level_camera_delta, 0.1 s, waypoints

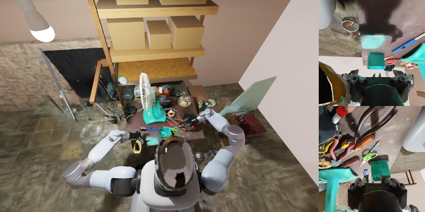R 216 1119 643, -85 52 -13, 9 -9 -99, 34. L -72 1109 539, 88 42 23, -26 0 97, 103. Camera 1216, 2 78 62, 100 -2 0

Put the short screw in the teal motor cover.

R534502505484548474483 L453469459501495500501
